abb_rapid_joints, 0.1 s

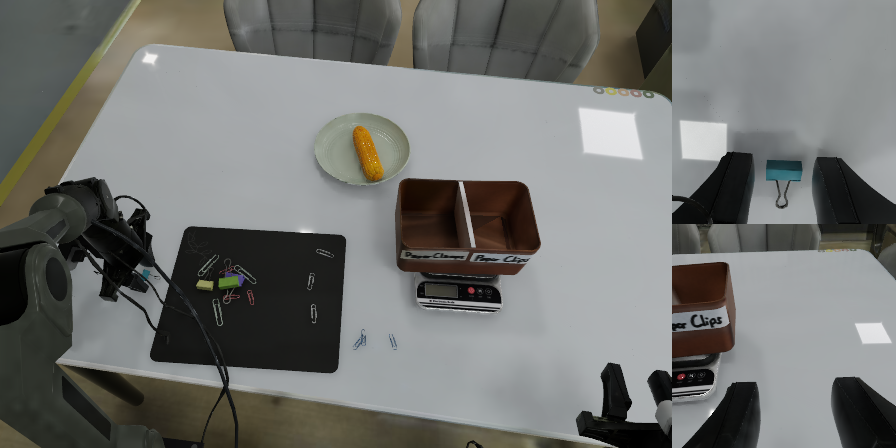R joints -1 14 -8 -9 17 10, 191 -289 177, 95 0 -32, 1 -100 3, 36. L joints 22 105 -58 -3 47 -65, 285 423 18, 1 1 -100, 100 2 1, 28. Camera 4 35 733, 52 9 -85, 18 -98 0
T_ROB_R: MoveAbsJ [-0.7,13.7,-8.4,-9.0,17.5,9.6], vmax, fine, tool0;
T_ROB_R: g_MoveTo 35.6;
T_ROB_L: MoveAbsJ [22.0,105.3,-57.6,-3.1,47.0,-65.1], vmax, fine, tool0;
T_ROB_L: g_MoveTo 28.1;

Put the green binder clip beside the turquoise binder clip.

T_ROB_R: g_MoveTo 35.9;
T_ROB_L: MoveAbsJ [21.8,102.4,-60.1,-3.1,52.1,-63.8], vmax, fine, tool0;
T_ROB_L: g_MoveTo 29.5;
